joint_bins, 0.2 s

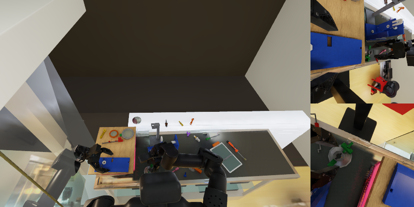R joints -64 -28 78 -124 12 67 83, 332 21 68, -10 24 -97, 92 39 0, 54. L joints 16 69 19 -116 27 15 -82, 338 277 148, -2 -71 -71, -100 3 -1, 103. Camera -85 24 1179, 68 -4 -73, -3 -100 2

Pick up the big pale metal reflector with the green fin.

130 129 129 130 129 127 126 137 128 128 128 128 128 128 128 255
